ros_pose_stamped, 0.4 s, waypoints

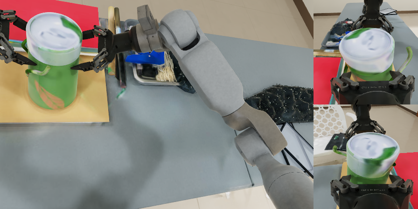R 585 92 208, 10 81 -58, 99 -13 -1, 96. L 592 181 207, -1 -81 -59, -100 1 1, 97. Camera 145 196 811, 39 -44 -81, -19 -90 40
right_pose: {position: {x: 0.5854, y: 0.0922, z: 0.2082}, orientation: {x: -0.670, y: -0.585, z: -0.339, w: 0.307}}
right_gripper: {position: 0.0964}
left_pose: {position: {x: 0.5917, y: 0.1810, z: 0.2066}, orientation: {x: 0.629, y: -0.631, z: 0.318, w: 0.324}}
left_gripper: {position: 0.0966}

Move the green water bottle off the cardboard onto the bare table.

right_pose: {position: {x: 0.5805, y: 0.0932, z: 0.2432}, orientation: {x: -0.668, y: -0.585, z: -0.348, w: 0.302}}
right_gripper: {position: 0.0847}
left_pose: {position: {x: 0.5876, y: 0.1614, z: 0.2466}, orientation: {x: 0.620, y: -0.633, z: 0.325, w: 0.330}}
left_gripper: {position: 0.0868}
